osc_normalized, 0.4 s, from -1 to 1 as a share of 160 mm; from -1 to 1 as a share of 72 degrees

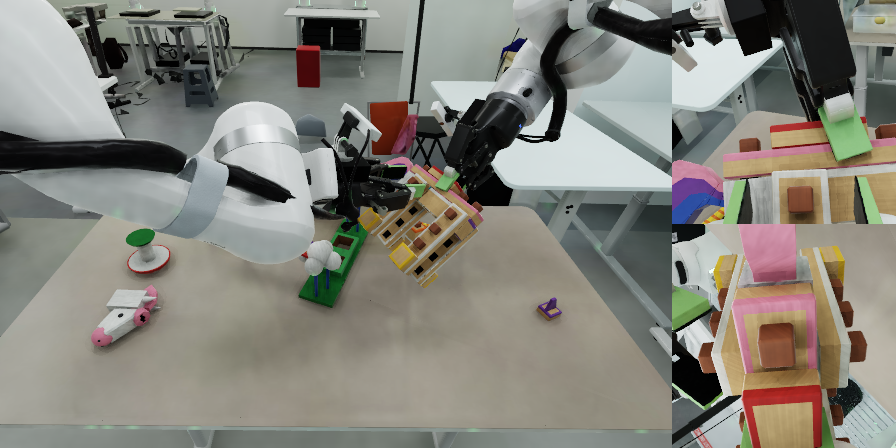R 434 -199 266, -51 58 -64, 28 -59 -76, 32. L 442 -131 276, 38 -91 -16, -93 -38 -4, 53. Camera -69 1 584, 79 -2 -61, -1 -100 2

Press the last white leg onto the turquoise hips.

[-0.002, -0.003, 0.000, 0.000, 0.000, 0.000, 0.98, -0.115, 0.287, 0.054, -0.002, 0.000, 0.002, -0.29]
